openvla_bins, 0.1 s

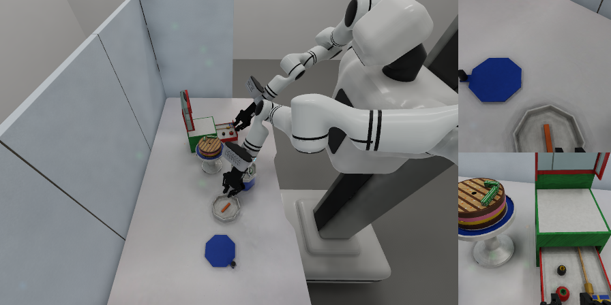R 33 -118 924, -63 59 50, -22 -76 61, 28. L -4 146 743, -37 81 44, -69 -56 46, 17. Camera 730, 0 -64 -77

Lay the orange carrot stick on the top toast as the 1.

128 128 128 128 128 128 118 128 132 128 128 126 127 72
